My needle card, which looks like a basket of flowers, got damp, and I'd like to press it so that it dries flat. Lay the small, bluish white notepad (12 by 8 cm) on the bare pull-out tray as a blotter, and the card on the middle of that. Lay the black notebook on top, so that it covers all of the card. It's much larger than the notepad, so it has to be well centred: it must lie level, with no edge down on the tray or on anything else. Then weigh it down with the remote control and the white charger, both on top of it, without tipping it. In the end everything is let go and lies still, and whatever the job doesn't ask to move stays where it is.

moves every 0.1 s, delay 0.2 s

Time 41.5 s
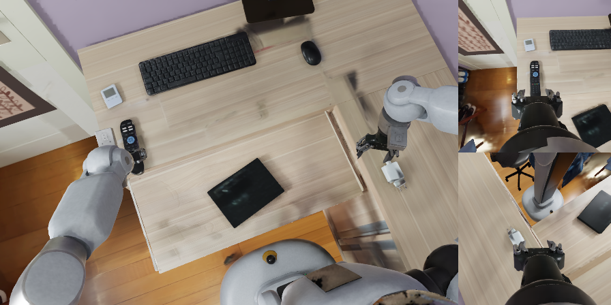C574 R610787326504597476401508515073e668662305 L425786327490594533595499530071e432654234

R519495502502482504500
R517495502502484503500 Le508490508
R510497501501490502500 Le510489509
R508498501501491502500
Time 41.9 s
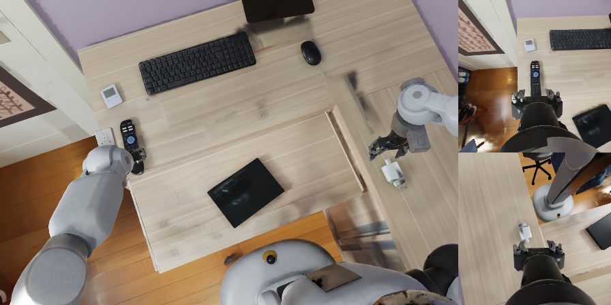C574 R619786326506598480401504489073e676665297 L425786327490594533595499530071e433653235

R510498501501491501500
R517495501501492498500
R514496501501493499500e474461504 Le508492507
R510497501501494500500e480473502 Le509491508
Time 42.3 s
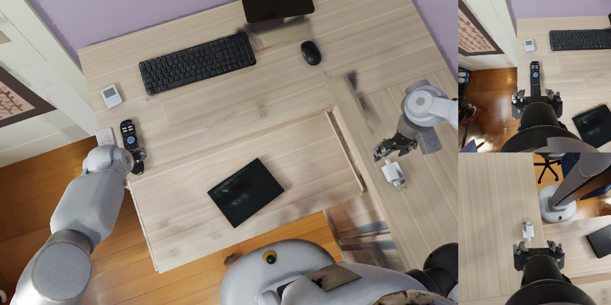C574 R621785326505598482403500476073e672656296 L425786327490594533595499530071e435650237

R509498501501494499500
R508498501500494500500
R507498500500494501500e485482501
R508498502501495499500
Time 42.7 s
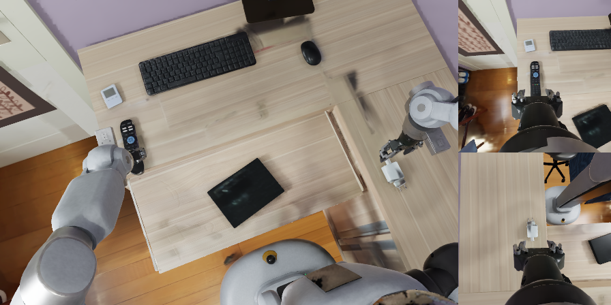C574 R625785327506598483406500467073e665645297 L425786327490594533595499530071e437649239

R505499501 Le507494506
Le506494505
Re496496501
Re496496501
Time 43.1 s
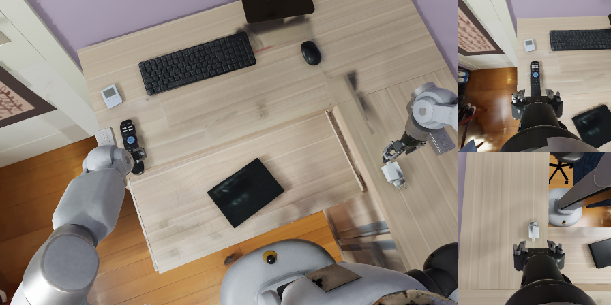C574 R626784327506598484407500462073e662641297 L425786327490594533595499530071e438648240

R502499501
hold
hold
hold
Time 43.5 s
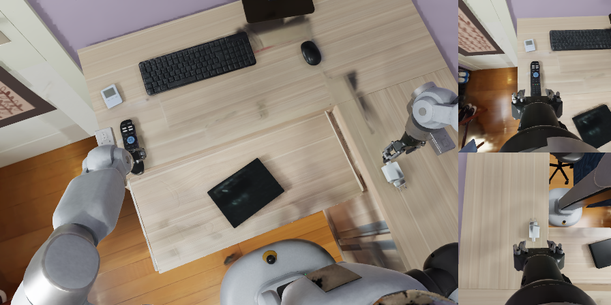C574 R627784327507598484408500462073e661641297 L425786327490594533595500530071e438648240

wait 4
L499501509
L496502519
L495506526
L493509527
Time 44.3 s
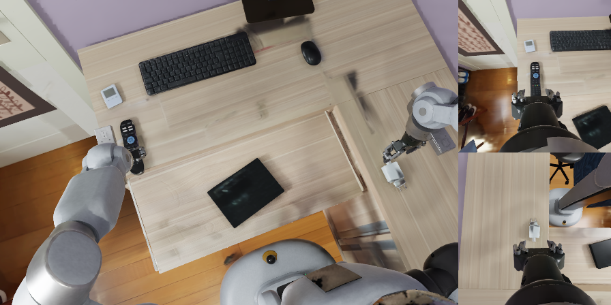C574 R627784327507598484408500462073e661641297 L425786329490594533595499530071e439648242

L495517519
L496523511501499501500
L498528503
L500528500
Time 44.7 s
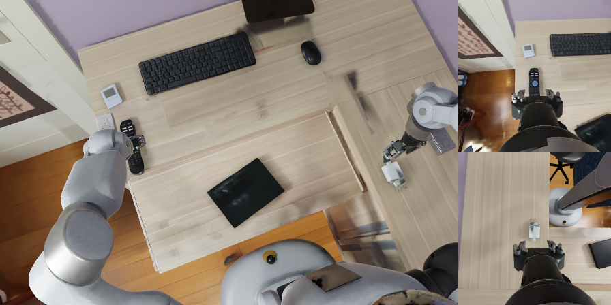C574 R627784327507598484408500462073e661641297 L423790338490594533595499530071e441653249

L500522501
L501516501
L500507501500500500460
L501502500500500500460
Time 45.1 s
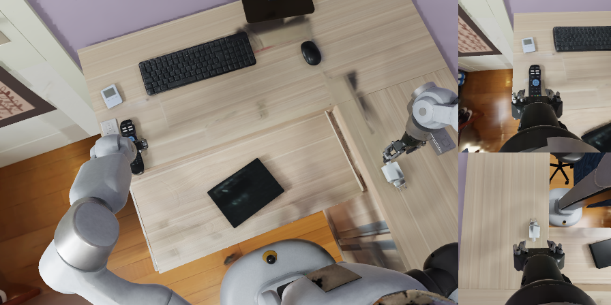C574 R627784327507598484408500462073e661641297 L423801338489594534595500531071e440661254

L500500501500500500460
L501500500500500500460
L501500500500500500460
L501500500500500500460
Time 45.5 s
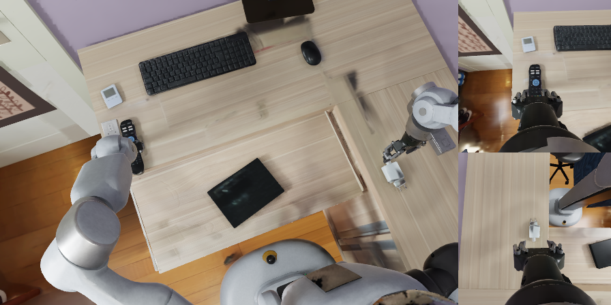C574 R627784327507598484408500462073e661641297 L422802338489594534595500531048e440662254

L501494500
L501488500
L500471501
L499458499
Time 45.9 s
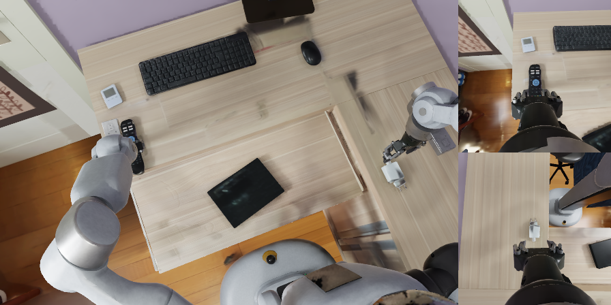C574 R627784327507598484408500462073e661641297 L423801338489594534595500531048e441660254

L498470500
L500492499
L500504495
L499502497
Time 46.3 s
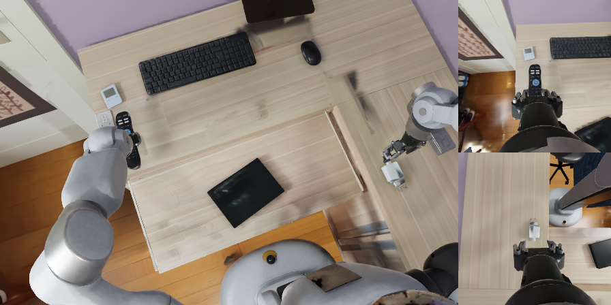C574 R627784327507598484408500462073e661641297 L423788339489593534595500531048e441653250

L499501498
L499501498
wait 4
L512502496500504500490
L523503493500508500490
L533504491500511499490
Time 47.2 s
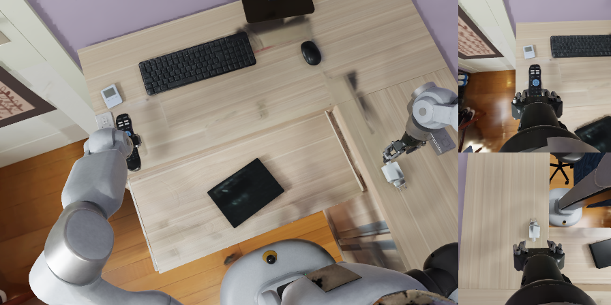C574 R627784327507598484408500462073e661641297 L423789338489593534595500530048e441653250

L535504491500513499490
L537504490500513499490
L536504490500513500490
L537504491500513500490
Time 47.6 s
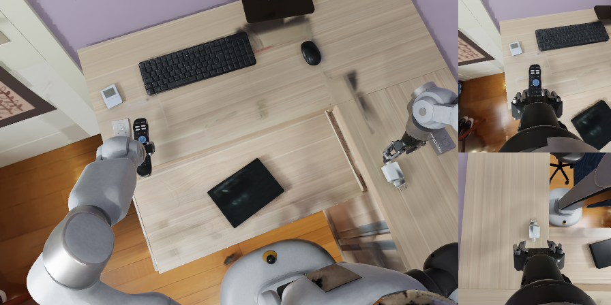C574 R627784327507598484408500462073e661641297 L435791335495594535599500515048e441651249

L537504490499513500490
L537504490500513500490
L536503491500513499490
L537504490500513499490
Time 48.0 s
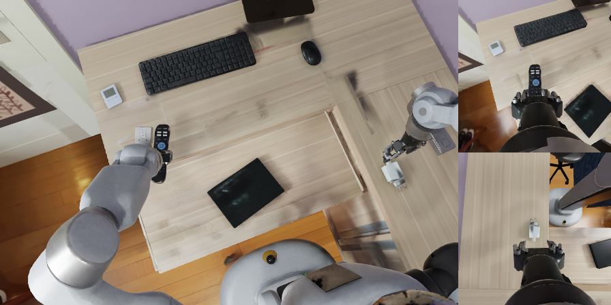C574 R627784327507598484408500462073e661641297 L449793331501594535600500496048e443649249

L536502492501513500490
L538503491500514500490
L538503491500514499490
L537503491500513499490e502502504
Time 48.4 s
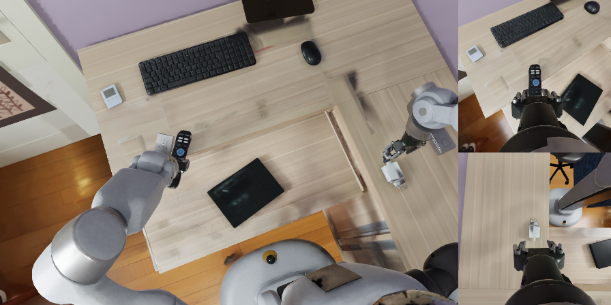C574 R627784327507598484408500462073e661641297 L463795326507594534597501478048e445648251

L536505490500513500490e502504505
L537504490500513499490
L537504490500513499490
L537504490500513500490
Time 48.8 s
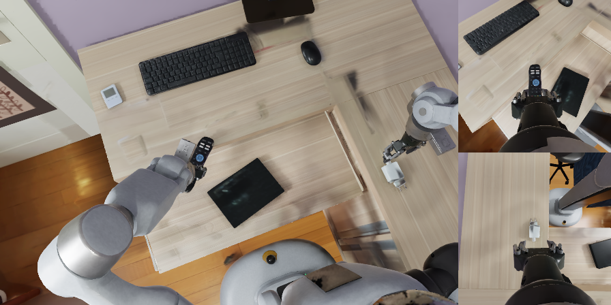C574 R627784327507598484408500462073e661641297 L477796323514594532591500459048e446648254

L537504490500513500490
L537504490500514499490
L536505490500514499490e506506510
L536506490500513500490e506508511
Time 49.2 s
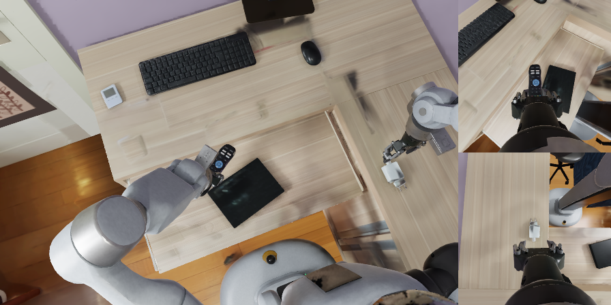C574 R627784327507598484408500462073e661641297 L491798319520594529582500443048e450649258

L535508490499512500490
L533513490499513499490
L527516492500512499490
L517512496500507500490
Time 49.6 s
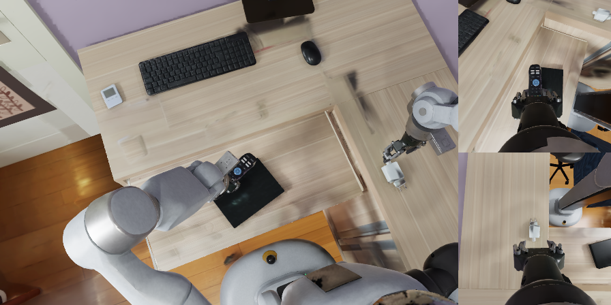C574 R627784327507598484408500462073e661641297 L503801315524594525572500430048e453651263

L508512500501504500490
L503515503501503500490e495518504
L501516501e493519503
L501512503500501500490
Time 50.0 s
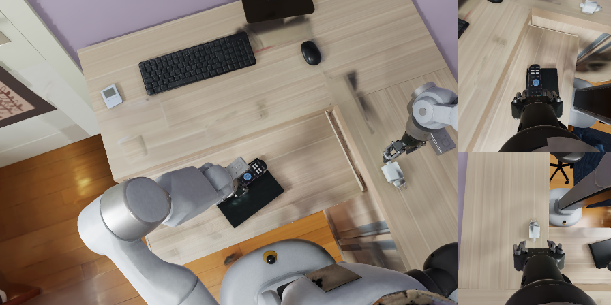C574 R627784327507598484408500462073e661641297 L511807313527594522562500422048e456656268

L501508503
L501506502
L502506502
L501506502e495510499
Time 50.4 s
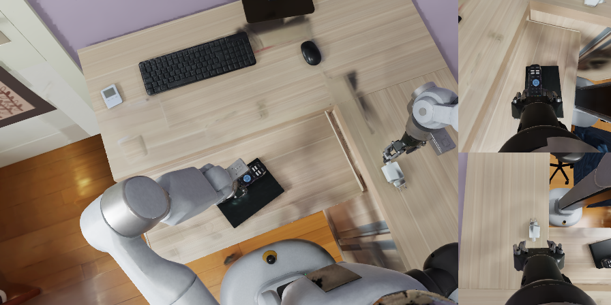C574 R627784327507598484408500462073e661641297 L511812313527594521561500421048e455661269

L501506502e493510498
L501505502
L501504502
L500502502501500500516
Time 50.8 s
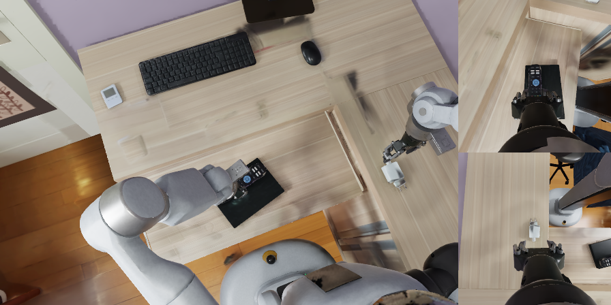C574 R627784327507598484408500462073e661641297 L511815312527594521561500421048e454664269

L501501502501500499516
L501500501500501499514
L501500500500501500505
hold
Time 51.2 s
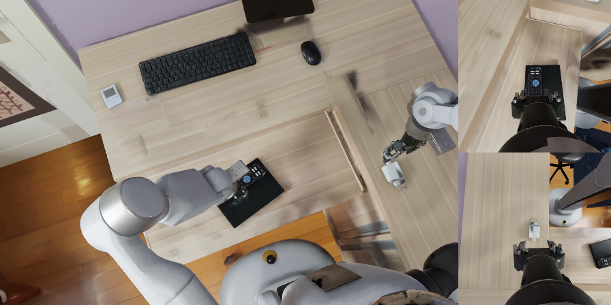C574 R627784327507598484408500462073e661641297 L511816313528594521561500421060e453665269

hold
hold
hold
hold
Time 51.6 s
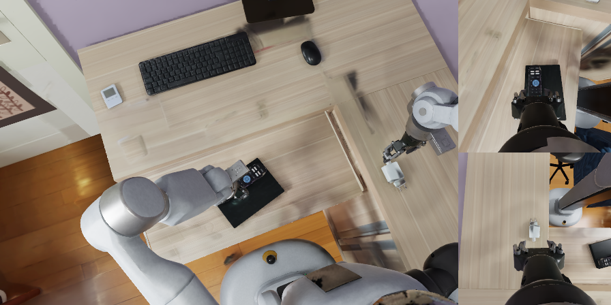C574 R627784327507598484408500462073e662641297 L511816313528594521561500421062e453665269

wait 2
R505505491500501500500 L500487500
R511510482 L500475500
R512516478499502500494 L494467504500499500507
R510520482499502500494e497501505 L490467505500499499507
R508516488e491498508 L490475507501499500505e490485483
R506521492499501499500 L483482508500500500508
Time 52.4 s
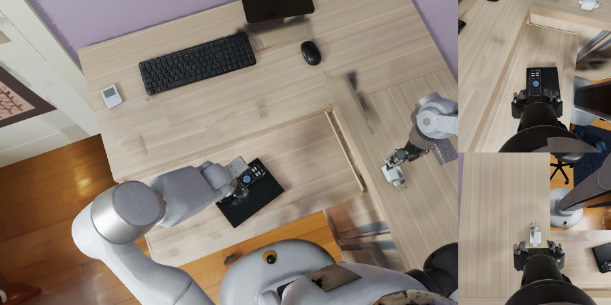C574 R630789321506599484407500464071e664643296 L510806314528594521561500421066e452658265

R501529497 L479483511500500499507
R501527498 L470484518501499501512
R501521500 L469486517500499501509
R501511501500501500460 L468487518500499500512
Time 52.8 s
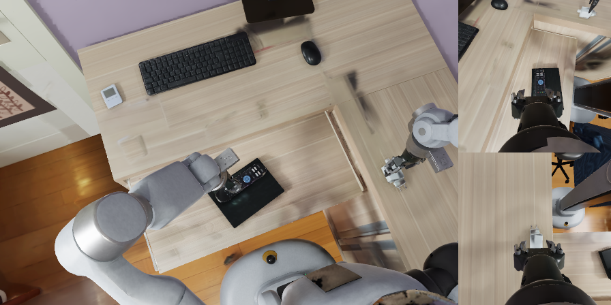C574 R632797319506598484406500465068e662646301 L505798316529593521560499420074e449653260

R501504501500501500460e496500503 L467488519501499500508
R501500501500500500460e495497502 L468488518501499501512
R501500500500500500460 L468488518501499501509e492500490
R501500500500500500460 L468487519501499500511e491502491
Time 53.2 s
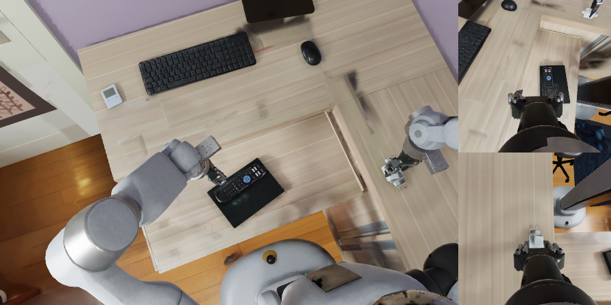C574 R631802319506598483406500465047e662649304 L492792322528594520560499420089e447650256

R500500501500500500460 L468488518501499500508
R500494501 L468488519501499500505
R501489500 L469488518
R500491500 L478492513
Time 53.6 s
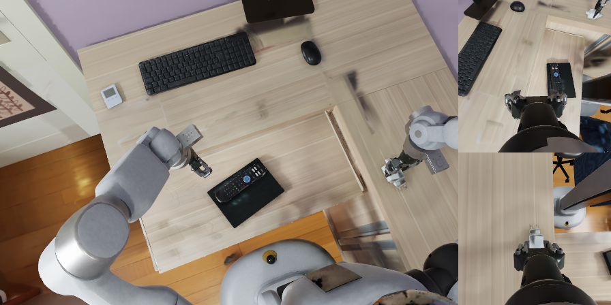C574 R632802319506598483406500465047e661649304 L481788328528594520560499420100e445650253

R499487499 L486495508
R499482498 L489496505
R499481500 L489496506
R499485499e492483493 L490497506
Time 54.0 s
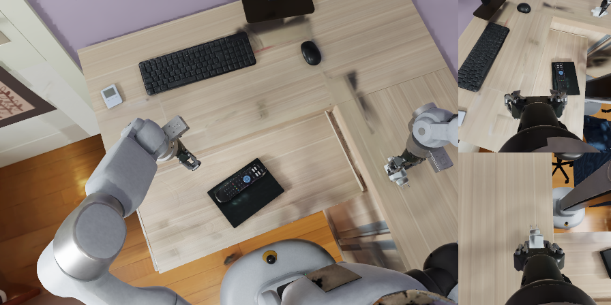C574 R632797319506598483406500465047e661645301 L473785332528594521561499420101e445650253

R499488499e490485496 L492497505
R501490499 L493498503
R500492499 L495499502
R499494499 L495500502
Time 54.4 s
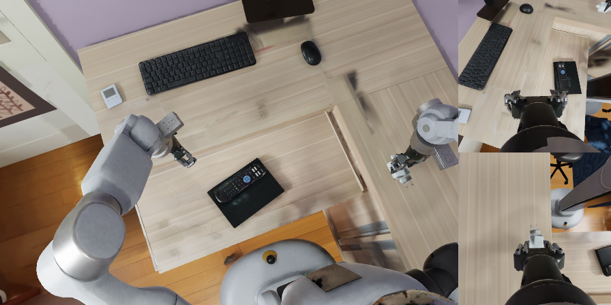C574 R632791319506598484406500465047e659640299 L470783334528594521561500421101e445650253

R499497499 L494499503
R500499498e493494501 L493499503
R500499498e491494502 L493499503
L495500502
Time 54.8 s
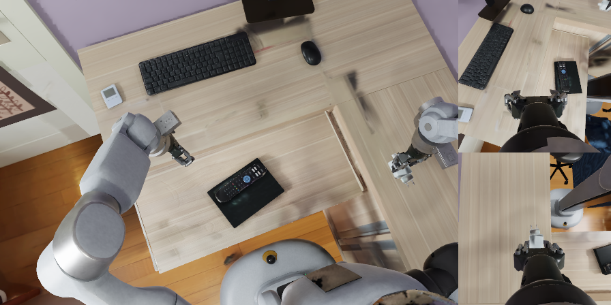C574 R632789319506598484406500465047e659638297 L468783335528594521561500421101e445650253

L497500501
hold
hold
hold
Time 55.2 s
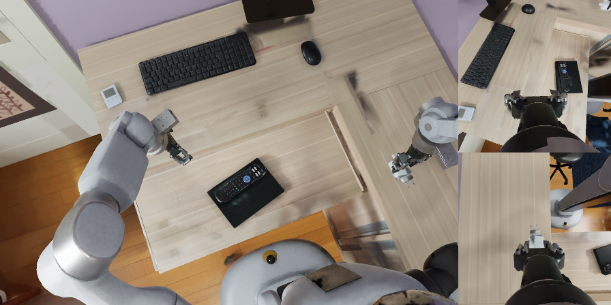C574 R632789319506598483406500465047e657637298 L467782335528594521561500421101e445650253

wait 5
R488502501500504500490
R476504502500507500490
R469505504501508500490
R467505504501509500490
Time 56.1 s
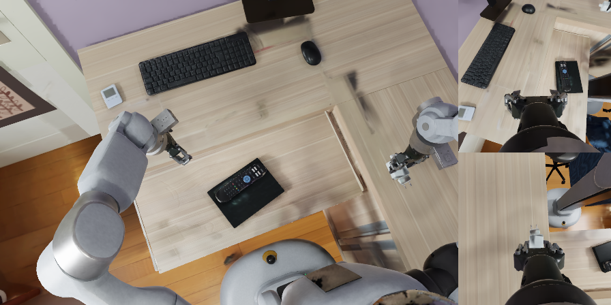C574 R628789319505598483405499470047e655637300 L467782335528594521561500421101e444650253

R467505503500509499490
R467505503500509499490
R466505505500509500490e489511515
R466505505500509500490e491512514
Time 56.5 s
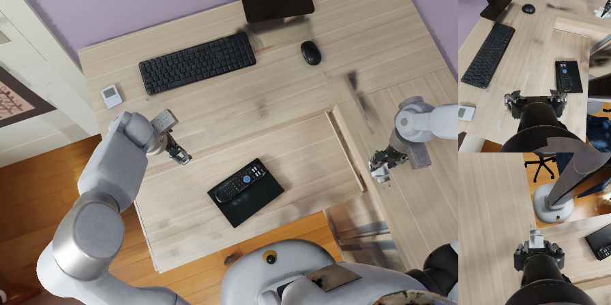C574 R615792319502598482401499484047e646638307 L467782335528594521561500421101e444650253

R465505505500510500490
R466505504500510500490
R466505505501510500490
R466505504501509499490
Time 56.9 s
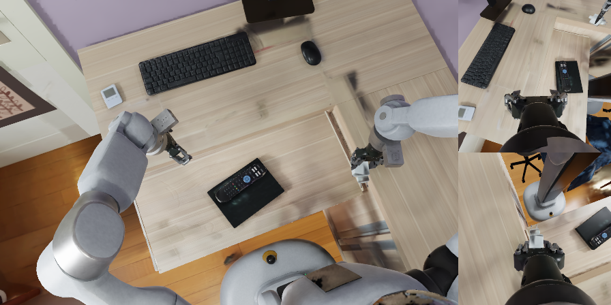C574 R600794320499598482400499500047e640641313 L467782335528594521561500421101e444650253

R465505503500509500490
R465505502500510500490e486512511
R466505501500510500490e488513511
R464504498500509500490
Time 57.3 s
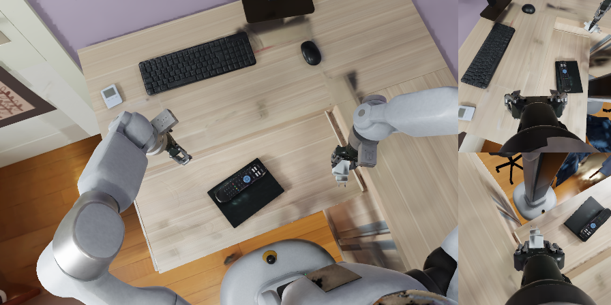C574 R586796321497598482401500516047e631644318 L467782335528594521561500421101e444650253

R465504497501510500490
R465504496501510500490
R466505493500509500490
R465504492500509500490e488516509
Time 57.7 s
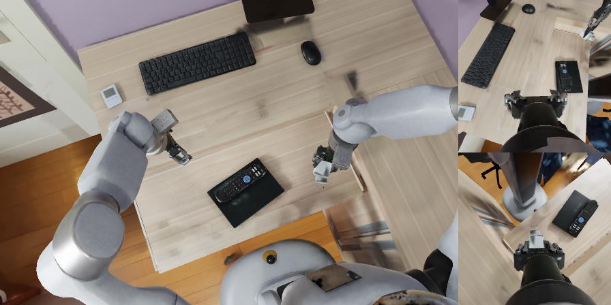C574 R572798320494598483405500531047e624649322 L467782335528594521561500421101e444650253

R466504490500510500490e491517509
R465504489499510501490
R466503487500510501490
R466503487500510501490
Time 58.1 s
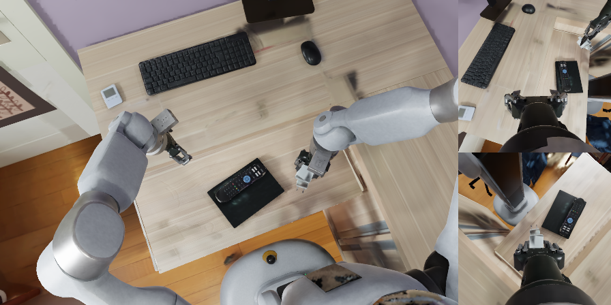C574 R559799316492598484411500546047e619654325 L467782335528594521561500421101e444650253

R467503485500509500490
R467504486500510500490
R466503485500510501490e488520507
R467504485500510501490e487522506
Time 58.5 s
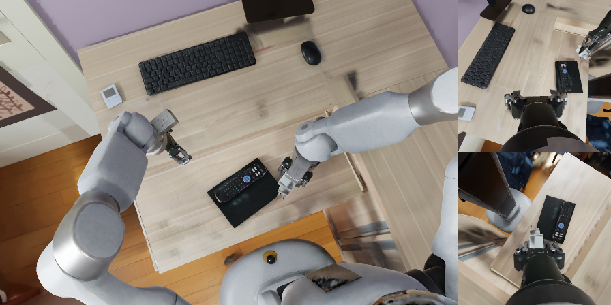C574 R547801311490598486418501558047e612658327 L467782335528594521561500421101e444650253

R466504484500510501490
R466505485500510500490
R467507486500510501490
R470508488500509501490
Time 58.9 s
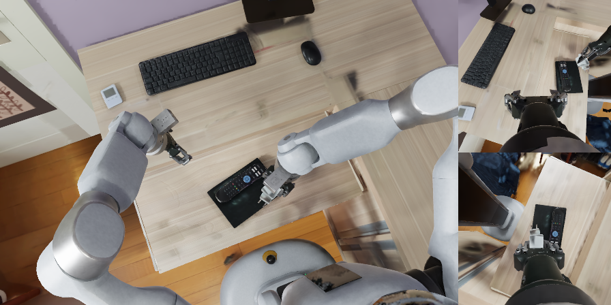C574 R533803304488599488430500571047e605667329 L467782335528594521561500421101e444650253

R480505491499506500490e479504498
R489509496e481499497
R495514503501501500490
R498516501
